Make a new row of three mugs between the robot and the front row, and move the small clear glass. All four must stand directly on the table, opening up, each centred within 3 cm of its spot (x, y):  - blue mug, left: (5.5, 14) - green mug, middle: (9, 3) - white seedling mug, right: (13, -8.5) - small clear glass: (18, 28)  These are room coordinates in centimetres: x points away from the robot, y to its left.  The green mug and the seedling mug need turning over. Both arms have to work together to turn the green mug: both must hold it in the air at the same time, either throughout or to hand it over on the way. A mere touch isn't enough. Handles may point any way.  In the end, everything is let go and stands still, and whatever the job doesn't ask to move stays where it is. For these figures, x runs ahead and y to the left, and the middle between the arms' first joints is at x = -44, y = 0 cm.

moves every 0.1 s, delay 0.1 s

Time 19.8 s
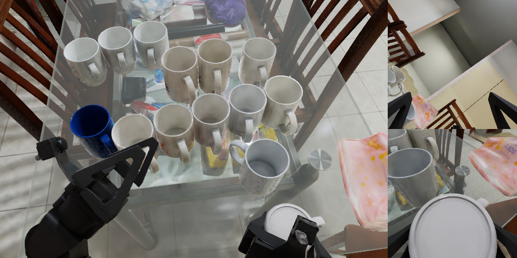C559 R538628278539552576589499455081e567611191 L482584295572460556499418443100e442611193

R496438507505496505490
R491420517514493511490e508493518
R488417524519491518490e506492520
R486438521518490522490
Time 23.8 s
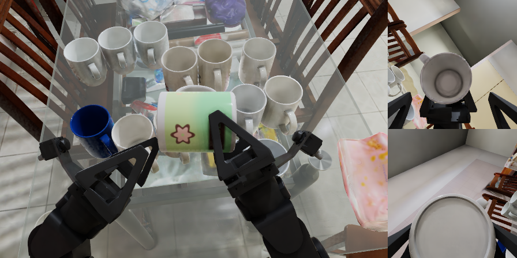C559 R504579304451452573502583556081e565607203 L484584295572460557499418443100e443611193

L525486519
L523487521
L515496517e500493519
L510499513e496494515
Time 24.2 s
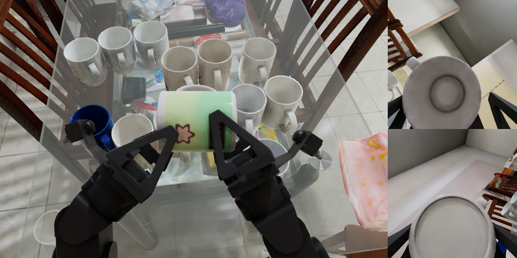C559 R505579304451452572502583556081e565607203 L493580301572459556499419442100e448610198

L505501508
L497501508
L496500506
L497499506
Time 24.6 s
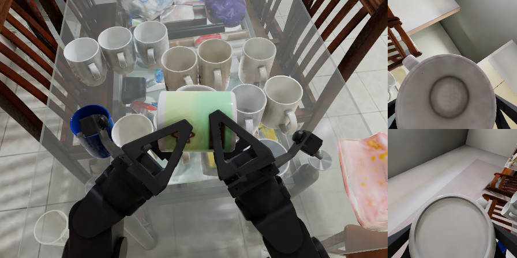C559 R505579304451452572502583556081e565607203 L496580302572459556498418443100e448609201

L496498506
L496498505
L497499504500500500460
L499501502500500500460
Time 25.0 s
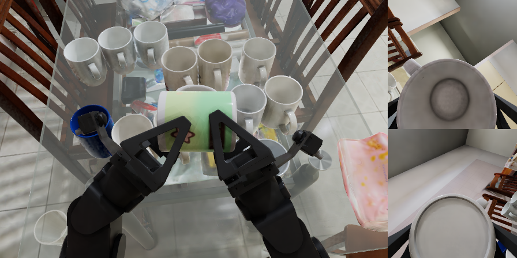C559 R505579304451452572502583556081e565607203 L496580303572460556499418443093e448609202

L500500501500500500460
L500499500501500500460
L500499500501500500460
L500499501500500500460
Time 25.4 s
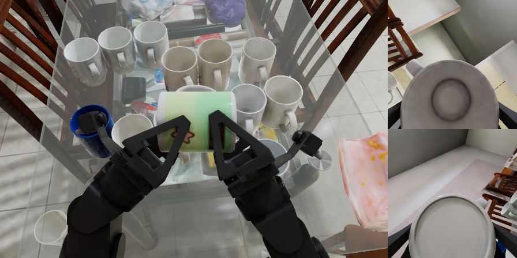C559 R504579304451452572502583556081e565607203 L496580303572460556498418443082e448608202

hold
hold
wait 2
R500500499500500500519
R500500499500500500519
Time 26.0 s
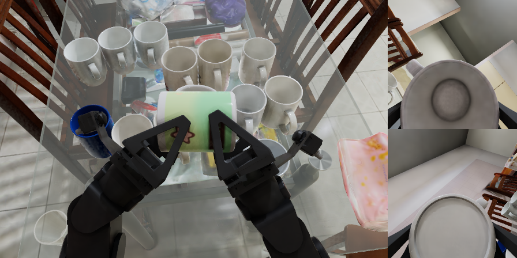C559 R504579304451452572502583556081e565607204 L496580303572460556498418443082e448608202

R500500499500500500518
L500497499
L500496499
L500496499
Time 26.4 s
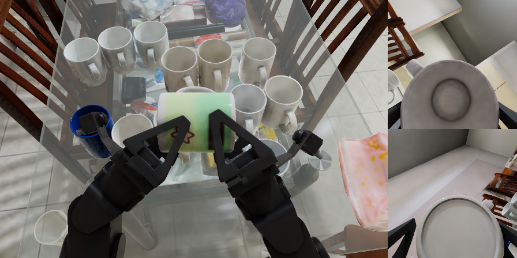C559 R504579304451451572502582557099e566607204 L496582304572461557499417444082e448608202

L500496499
R509501500 L501498499501499501490
R519501501 L501499499500499503490
R534496508 L502505497496496510490
R546491515 L502511496493493517490
R549481522 L499514491492491520490
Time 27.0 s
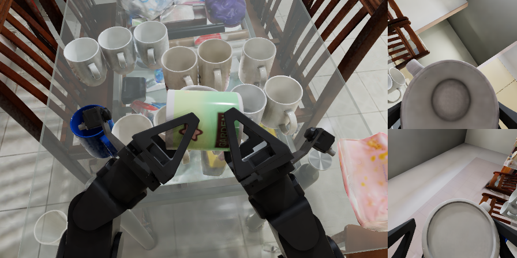C559 R511579305450453572500584554100e570606204 L498582305575471560510416446082e447608201

R546473527503502500500 L498521489491489522490e486505480
R529481520 L501515488492490522490e489504485
R518496512 L508510486493493523490
R509508506 L508506488493492521490
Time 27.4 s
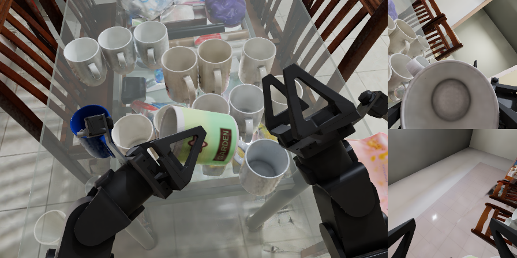C559 R525568312451448570500581559100e577602209 L496592304567508574548419465082e443610197

R506510504497501499500 L509509488493492521490
R506509503 L511510488492493520490
R506507502 L513512488491493520490
R505507502 L514509490492493521490
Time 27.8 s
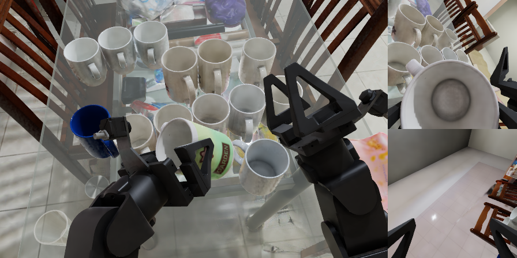C559 R525569313451450571500582558100e578602209 L496599301548539579577438484082e444609199

R505507501 L514505494493493521490
R504506502 L514505495493493521490
R503504501 L513510495491492521490
R501503501 L513523496490492521490e512487528
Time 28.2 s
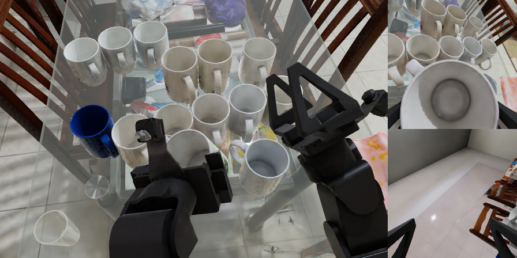C559 R527570313451450571501582558100e578602209 L497602298520560578594467502082e449607206

R501503500 L512532497489492522490e513487527
L507542499491494520490
L507548501493495513490
L502549500494497508490
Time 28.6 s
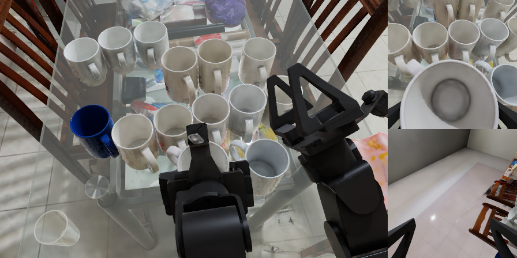C559 R527570314451450572501582557100e578602209 L501612298495569572599494513082e454603214

L500545499496498504490
L500538496496499501490
L502533493496499500490e502502496
L500524493497498500490e499501499
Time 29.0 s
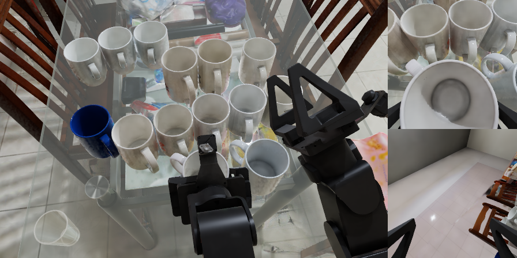C559 R527570314451451572501582557100e578602209 L502624300490570570599499515082e457603214

L498516495498499502490
L498509497
L497508497
L497508497
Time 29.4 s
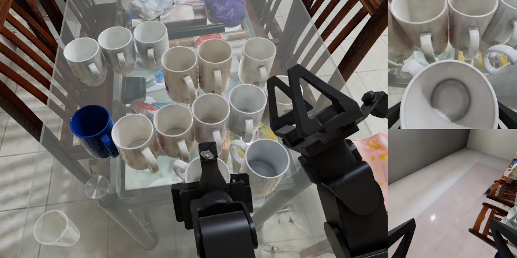C559 R527570313451451572501582557100e578602209 L503628299490571570599498516082e457603214

L497508497
L497508497
L498506497
L499505497
L499504497
L499502498
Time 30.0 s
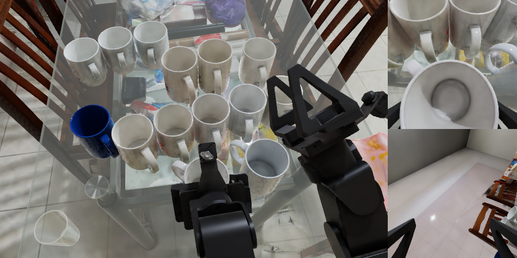C559 R527570313451451572501582557100e578602209 L502629299490572569599499516082e457603214

L499502498
hold
hold
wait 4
L501499500500501500519
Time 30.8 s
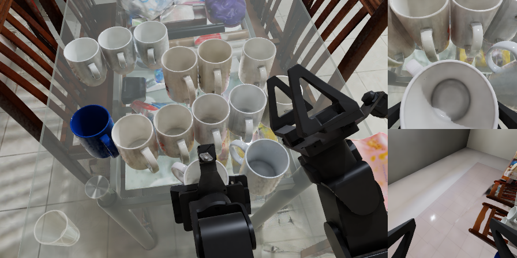C559 R527570313451451572501582557100e578602209 L502629299489572569599499516082e457603213

L501499500500501500519
L500499500500500500517
hold
hold
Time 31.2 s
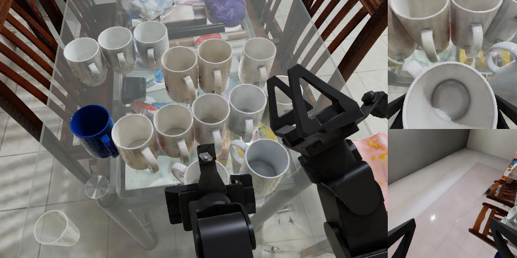C559 R527570313451451572501582557100e578602209 L502629299489572569599499516099e457603213

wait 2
L500492501
L500484501
L499461502
L499441505
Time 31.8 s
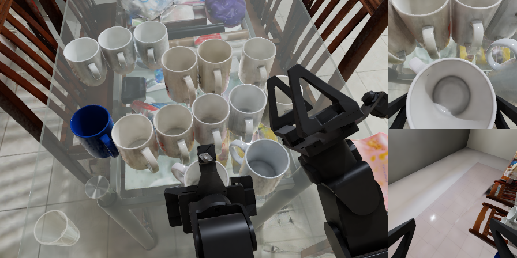C559 R527570313451451572501582557100e578602209 L501627297489574566599500516099e456602214

L488445516503495498500
L476464520501489497500
L455487524496481497500e489483522
L439496530493476496500e487480524
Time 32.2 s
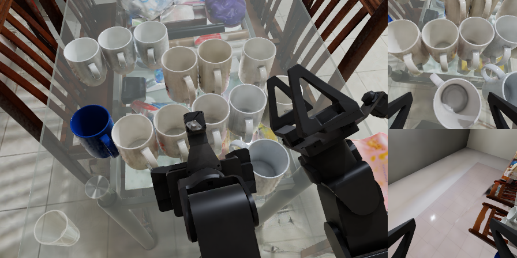C559 R527570313451451572501582557100e578602209 L496611300485575565597497526099e453597223

L430499535491474497500
L432500533491473496500
L435503531490474496500
L435503530490474496500
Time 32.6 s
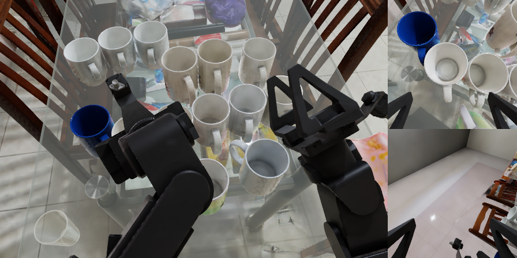C559 R527570313451451572501582557100e578602209 L472609313471582549582495557099e450588232

L444507524491478497500
L456511517492483498500
L478519506494491498500
L491520500496496499500
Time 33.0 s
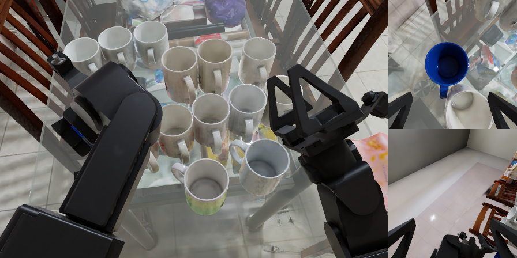C559 R527570313451451572501582557100e578602209 L452611323463587533564498577099e449578241

L503514498497499499500
L507508497497500499500
L505505498
L503503499
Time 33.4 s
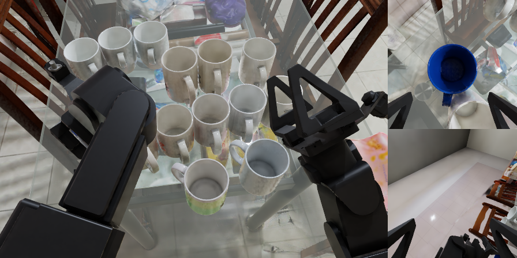C559 R527570313451451572501582557100e578602209 L450614323462587530562499579099e450578241

L503503499
L503503499
L503502500
hold
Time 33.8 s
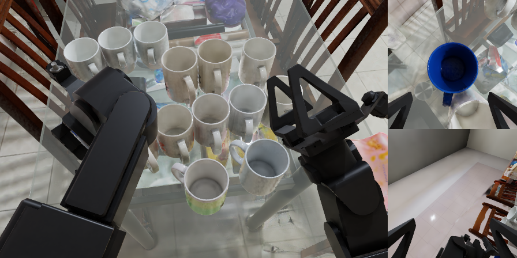C559 R527570313451451572501582557100e578602209 L450615322462588529562500579099e450578241

hold
hold
L500498501
hold
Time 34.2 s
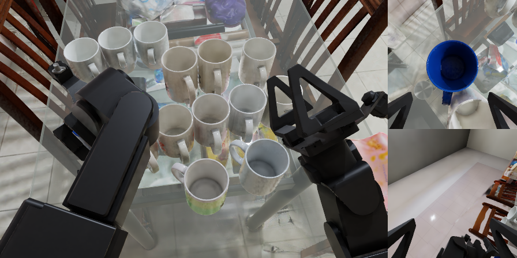C559 R527570313451451572501582557100e578602209 L451615322462588529562500579099e450578241

hold
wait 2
L495505504
L491509509
L485517511
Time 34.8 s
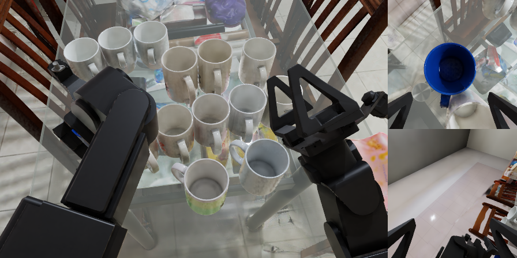C559 R527570313451451572501582557100e578602209 L450616324463588530562499578099e451577242

L483523513
L484525507
L487523503497499499500
L493517500
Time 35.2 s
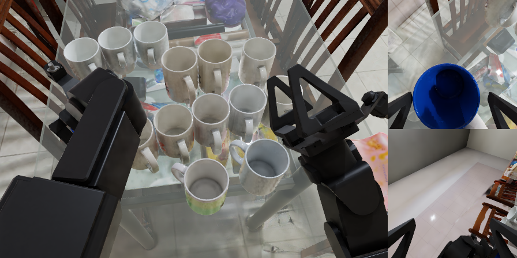C559 R527570313451451572501582557100e578602209 L444623330463587531562499578099e452572245

L494511498
L498505500
L498502500
L499500500500500500460
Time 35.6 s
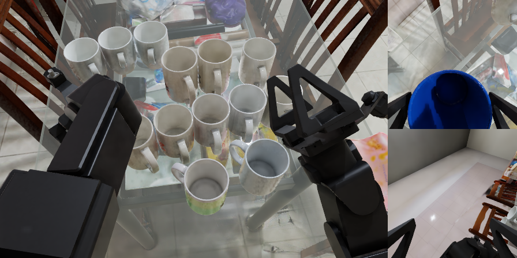C559 R527570313451451572501582557100e578602209 L442626330463588529562500579099e451570246

L500500500500500500460
L500500500500500501460
L500500500500500500460
L500500500500500500460
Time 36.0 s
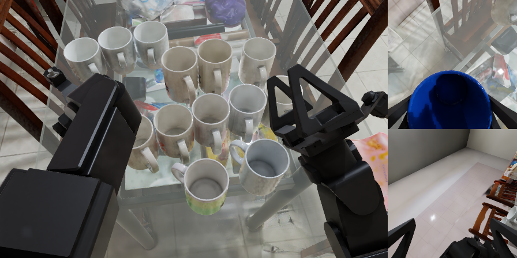C559 R527570313451451572501582557100e578602209 L442626330463588529562500579081e451570246

L500500500500500500460
L498490497
L495480495
L491472498503501503490
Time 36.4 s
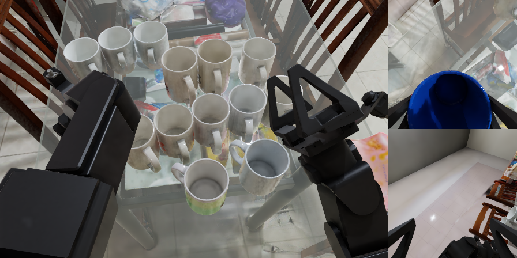C559 R527570313451451572501582557100e578602209 L444625329466590526561500579081e451571246

L487468499504500503490
L488476503505500503490
L493485505505501503490
L498495502
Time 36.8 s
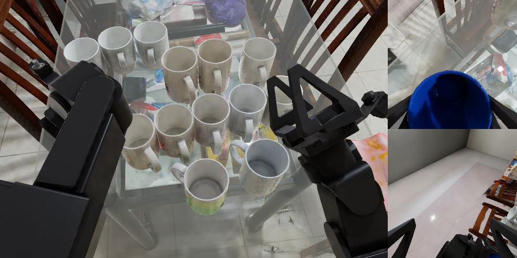C559 R527570313451451572501582557100e578602209 L441618327465590527561500579081e447574244

L498496502
L498496501
L498497501
L498497501
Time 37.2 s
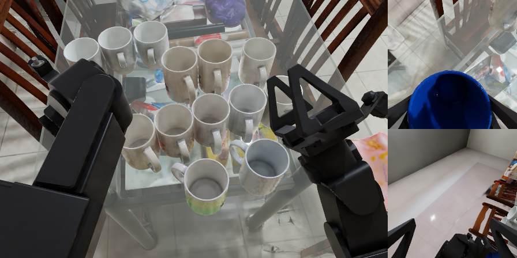C559 R527570313451451572501582557100e578602209 L441617328465589529562499579081e447574244

L497499500
L497499500
L497499500
hold
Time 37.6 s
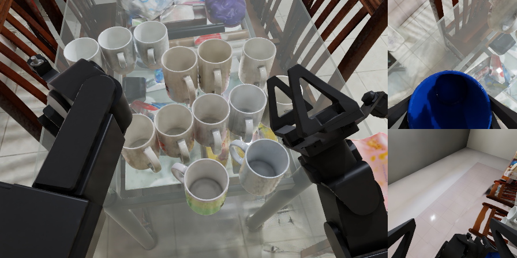C559 R527570313451451572501582557100e578602209 L441617328464589529562499579081e447574243

hold
hold
L501501496500501500490
L501501491500502500490
L500503476500506500490
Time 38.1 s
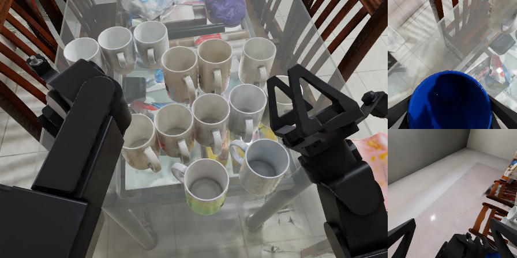C559 R527570313451451572501582557100e578602209 L441616327464589530563499578081e445576241

L499503463500510500490
L498502456503512501490
L501499455503513501490
L510495464504515500490
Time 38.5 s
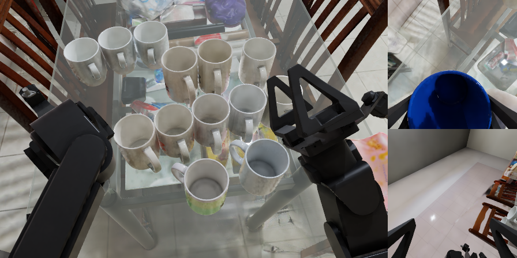C559 R527571313451451572501582557100e578602209 L439620310467589531571502570081e434588229

L514493472504515499490
L527494480502514498490
L536497486502513499490
L547500490501513499490
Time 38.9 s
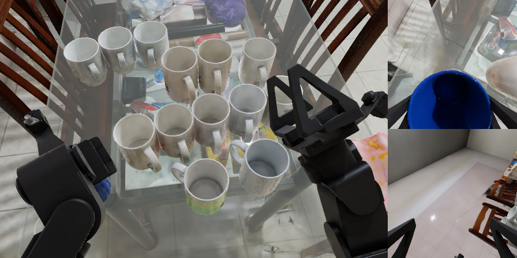C559 R527571313451451572501582557100e578602209 L445619299474588539584501555081e427595218

L554501490500514499490
L555506491500514498490
L548509492500512498490
L530515494499507498490e510504499
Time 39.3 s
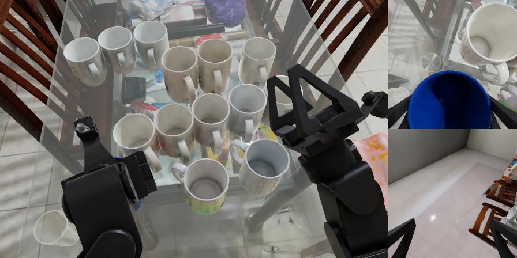C559 R527571313451451572501582557100e578602209 L463620296481588544592501539081e432597217

L518518498499504498490e506503499
L507514500
L503513499
L501510499
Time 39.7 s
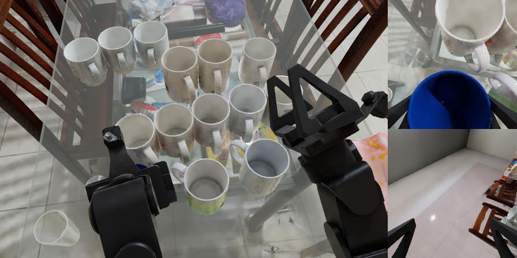C559 R527571313451451572501582557100e578602209 L470624295484587546595500532081e434598216

L502507499
L502505499
L502505499
L502505499
L502506499
L501504500
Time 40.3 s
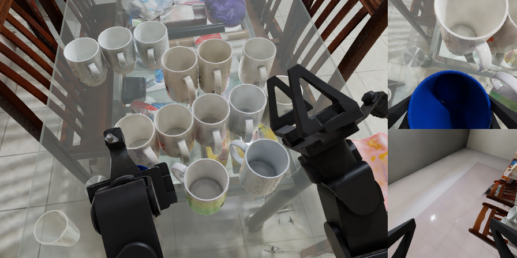C559 R527571313451451572501582557100e578602209 L470625295484588546595500532081e434598216

L500503500
hold
hold
hold
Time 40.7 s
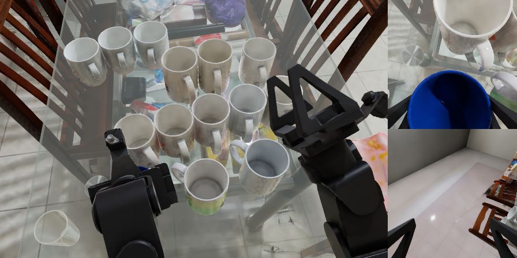C559 R527571313451451572501582557100e578602209 L470626295485588545594500533081e435598216

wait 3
L500500500500500500520
L500500500500500500520
L500500500500500500518
hold
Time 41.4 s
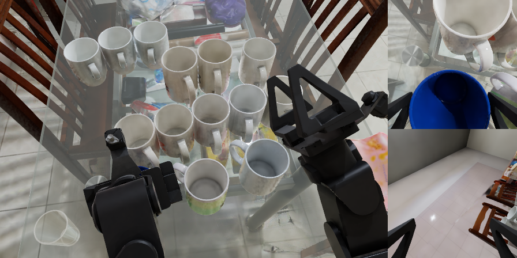C559 R527571313451451572501582557100e578602209 L470626295485588545594500533097e435599216

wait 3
L500493500503500501500
L500487500505500502500
L500468500512501505500
L500453500518501507500
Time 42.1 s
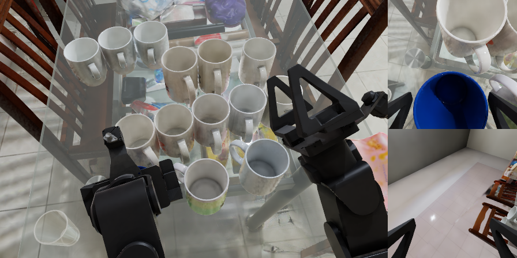C559 R527571313451451572501582557100e578602209 L470622295482585549594500534099e435598216

L503461499515502504500
L501475499509502502500
L498488499505501502500
L497494500503500502500
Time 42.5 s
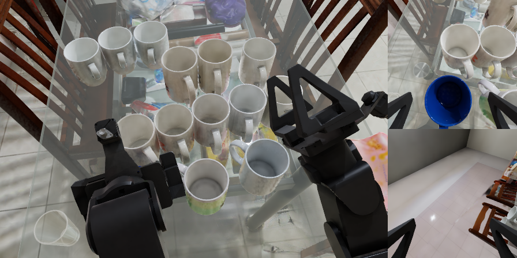C559 R527571313451451572501582557100e578602209 L471610295480576562595499533099e434598216

L498498499
L498498499
L498498499
L498498500
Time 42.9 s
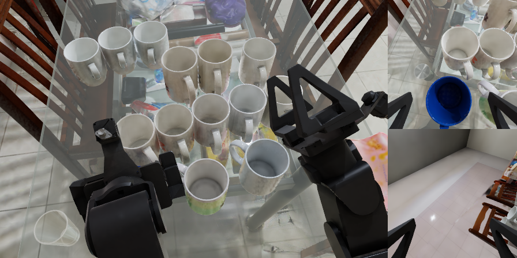C559 R527571313451451572501582557100e578602209 L471609295479575563594499533099e433598216

L498499500
hold
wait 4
L500500499e500501498
L499501498499502499500e500504494
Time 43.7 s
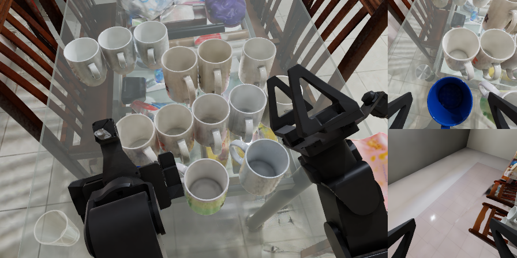C559 R527571313451451572501582557100e578602209 L470609295478574564594500533099e433598216

L497502497498504498500e502509487
L493505494497504496500e503514479
L491505492498504494500e506517473
L490505489499505494500e508519468
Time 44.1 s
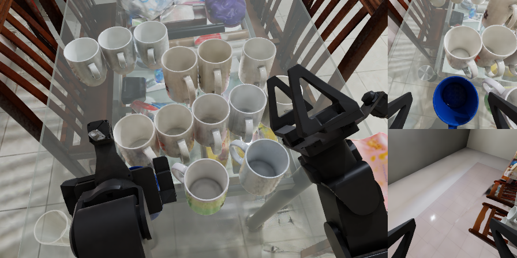C559 R527571313451451572501582557100e578602209 L467609294482575564596501526099e433601210

L487505486499505493500e510520464
L481505484500504494500e511519460
L475504482501504495500e512518457
L472505478501504495500e513516455
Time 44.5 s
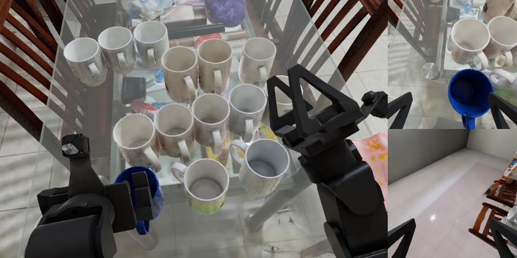C559 R527571313451451572501582557100e578602209 L461611290492576565599497516099e435608196

L468505475502502497500e513514454
L466505472503502499500e513511455
L468505470503502499500e514508456
L468505469502500500500e514506459
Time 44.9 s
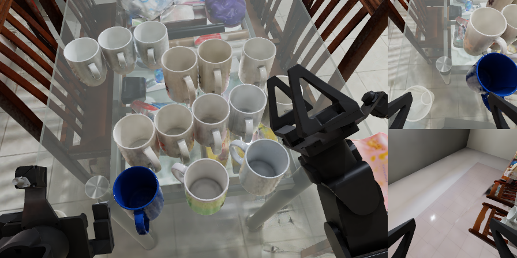C559 R527571313451451572501582557100e578602209 L448613280497574567600497509099e439613179

L472504471502500501500e513504465
L478502475502500501500e511502471
L484502479501499501500e509501478
L492501487e507501486
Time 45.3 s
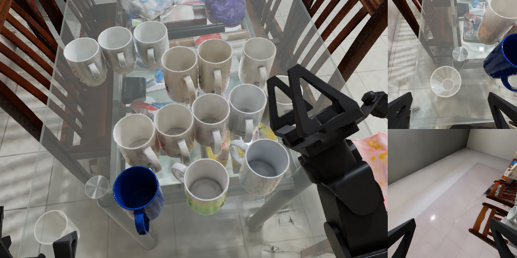C559 R527571313451451572501582557100e578602209 L437614270495572569600501507099e442614166

L498501494e505501493
L501502498
L502502499
L502502498
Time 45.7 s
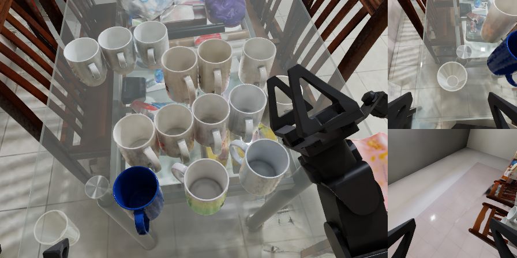C559 R527571313451451572501582557100e578602209 L435614268494572570600501507099e442614164

L502502498
L502502498
L501502498
L501501499
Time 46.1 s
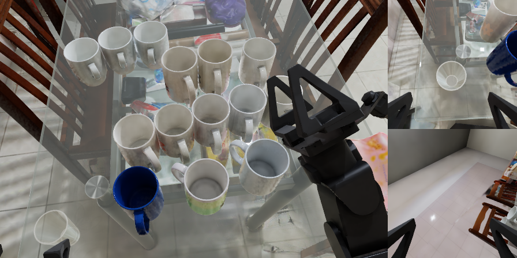C559 R527571313451451572501582557100e578602209 L436614268495572570600500507099e443614163

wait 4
L500507501500501500493
L500513501500501500493
L499522504
L499530507
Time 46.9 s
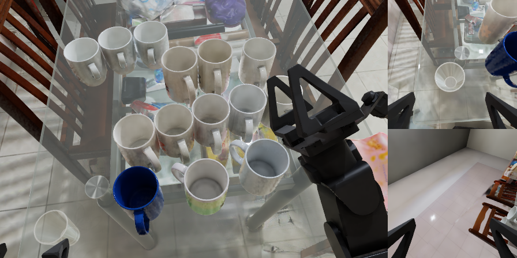C559 R527571313451451572501582557100e578602209 L436615269496570572600500507092e443614163

L500532513497500500500
L499531516497500500500
L499528518
L499523521
